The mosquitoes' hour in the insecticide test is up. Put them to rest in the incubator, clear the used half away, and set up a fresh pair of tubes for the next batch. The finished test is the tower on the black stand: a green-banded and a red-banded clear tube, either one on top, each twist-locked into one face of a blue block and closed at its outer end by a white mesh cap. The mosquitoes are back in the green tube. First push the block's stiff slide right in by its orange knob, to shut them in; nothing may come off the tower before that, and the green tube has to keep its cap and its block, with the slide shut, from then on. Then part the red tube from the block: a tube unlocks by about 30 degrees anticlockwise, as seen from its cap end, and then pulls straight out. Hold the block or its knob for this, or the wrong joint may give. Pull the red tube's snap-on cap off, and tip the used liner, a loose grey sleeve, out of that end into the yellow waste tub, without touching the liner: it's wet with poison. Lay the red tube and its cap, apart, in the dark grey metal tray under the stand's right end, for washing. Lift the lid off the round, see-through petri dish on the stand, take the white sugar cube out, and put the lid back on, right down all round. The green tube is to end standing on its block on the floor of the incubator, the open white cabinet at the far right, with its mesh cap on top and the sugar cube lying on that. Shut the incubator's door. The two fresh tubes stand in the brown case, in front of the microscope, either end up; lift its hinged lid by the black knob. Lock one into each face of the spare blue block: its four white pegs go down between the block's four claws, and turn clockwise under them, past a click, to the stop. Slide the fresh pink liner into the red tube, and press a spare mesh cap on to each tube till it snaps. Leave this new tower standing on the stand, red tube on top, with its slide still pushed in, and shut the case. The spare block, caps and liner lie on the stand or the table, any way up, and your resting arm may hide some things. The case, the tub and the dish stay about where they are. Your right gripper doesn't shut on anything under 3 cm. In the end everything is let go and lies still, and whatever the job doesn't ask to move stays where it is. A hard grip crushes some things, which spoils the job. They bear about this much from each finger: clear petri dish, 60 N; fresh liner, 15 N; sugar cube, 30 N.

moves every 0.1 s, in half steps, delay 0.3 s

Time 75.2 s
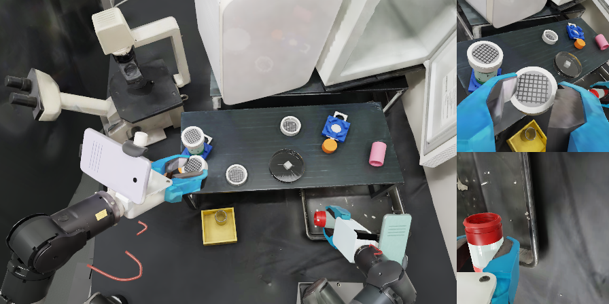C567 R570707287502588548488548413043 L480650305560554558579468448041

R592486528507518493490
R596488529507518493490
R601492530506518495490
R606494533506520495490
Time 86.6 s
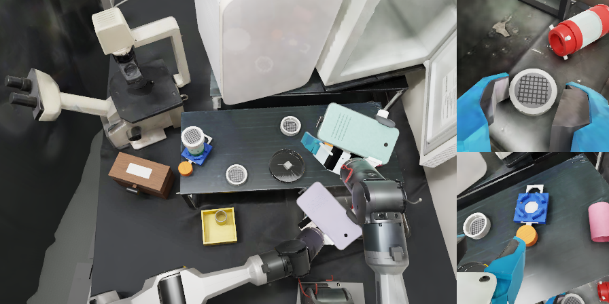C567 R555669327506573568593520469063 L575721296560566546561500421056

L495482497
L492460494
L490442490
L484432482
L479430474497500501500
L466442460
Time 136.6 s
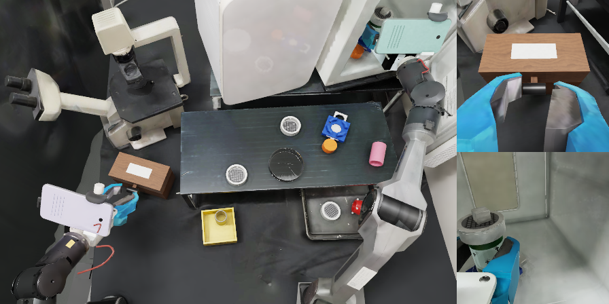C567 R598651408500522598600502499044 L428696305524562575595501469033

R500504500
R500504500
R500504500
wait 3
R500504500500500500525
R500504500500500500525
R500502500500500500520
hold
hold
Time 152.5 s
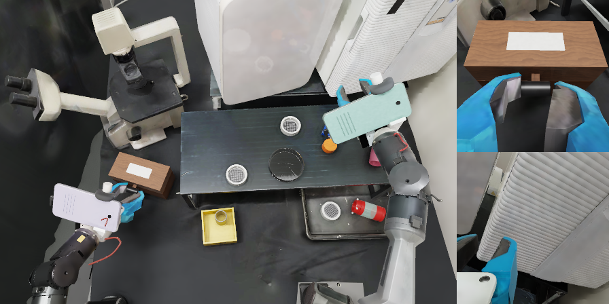C567 R573650357499531595586451517035 L429705309524562575595500470030

L497500501499500502488
L497500501499500502494
L497500501499500502494
L498500499499500502494
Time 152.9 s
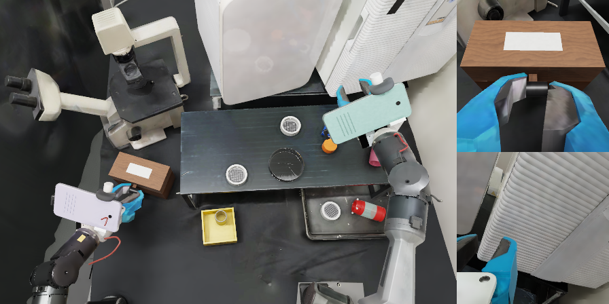C567 R573650357499531595586451517035 L429705309525562575595499469025

L497500501499500502504
hold
hold
hold
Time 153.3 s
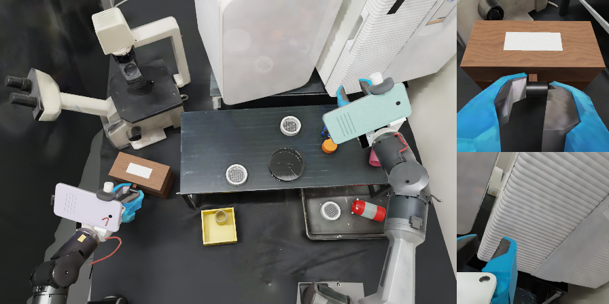C567 R573650357500531595586451517035 L429705309525562575595499469025

L499490502503500499500
L501480503
L503460509504500501500
L506442516506500499500
L509434526509500497500
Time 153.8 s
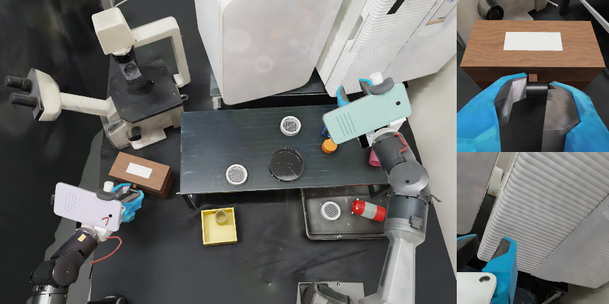C567 R573650357500531595586451517035 L429705309525562574595499469025

L509428533512500496500
L512432542512500496500
L515436546512500496500
L515444549511500498500
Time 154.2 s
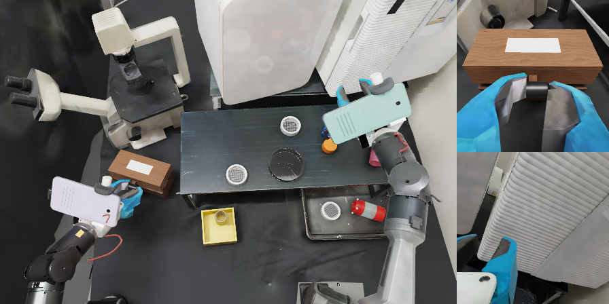C567 R573650357500531595586451517035 L430698311525561575595499469025

L517450553509498497500
L517458557509498497500
L518466558509500497500
L518480558507500497500
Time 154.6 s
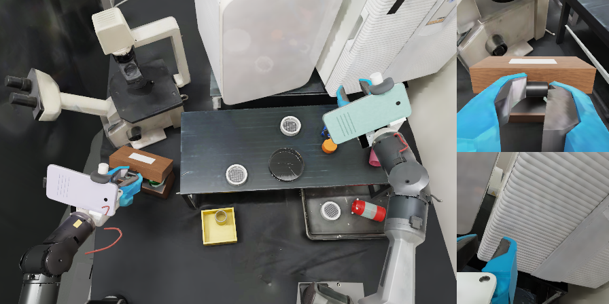C567 R573650357500531595586451517035 L432689319526557578595499469025

L516488554507500497500
L511494537
L510500531
L509502530
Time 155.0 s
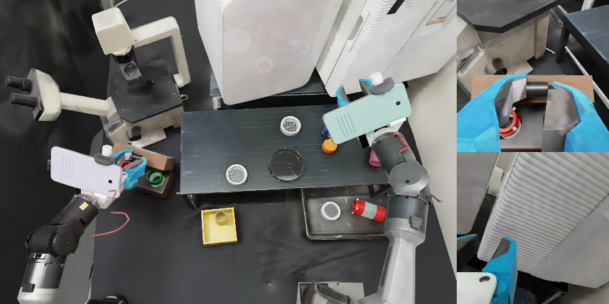C567 R573650357500531595586451517035 L436685329527554580595499469025

L508502524501498498500
L505504521
L505504518503498499500
L505504518
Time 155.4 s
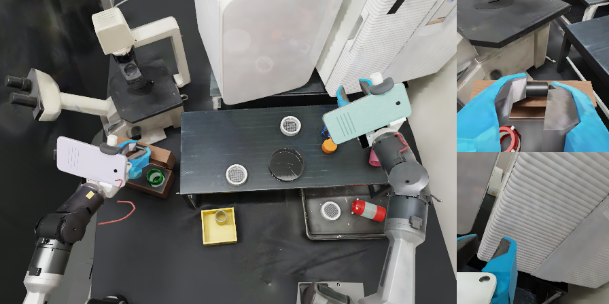C567 R573650357500531595586451517035 L438685335527553581595499469025

L503504514
L504504512501500498500
L504504512
L504506512
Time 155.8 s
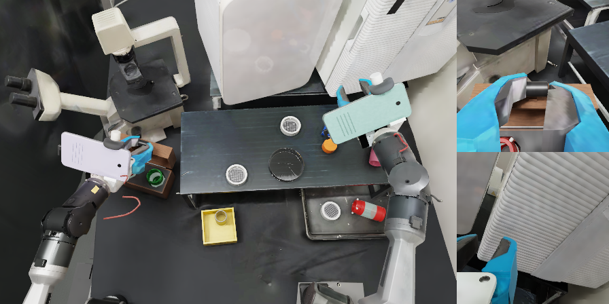C567 R573650357500531595586451517035 L438685338526552581595500469025

L502504508
L501502503
hold
hold
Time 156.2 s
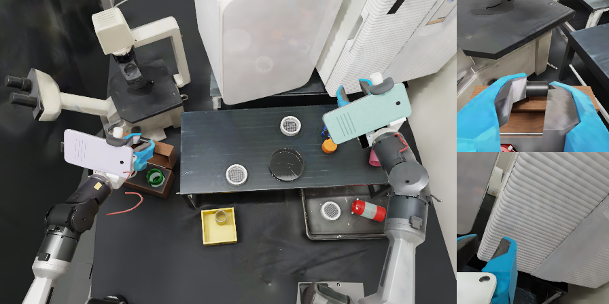C567 R573650357500531595586451517035 L439686340527551582595500469025

hold
R501504496501502503500 L501500498503500499528
R500510490500504507500 L501502498502502501528
R496520481503512517500 L498496492501500498516
R496524473508522524500 L497488486
